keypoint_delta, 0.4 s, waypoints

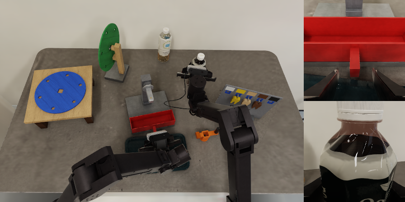R 223 733 615, 20 8 98, 98 -2 -20, 56. L 29 830 307, -18 54 82, 97 -1 22, 44. Camera 873, 1 87 50, 100 -1 0

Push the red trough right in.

R500500500511500498489500502 L498501500497499501497497500
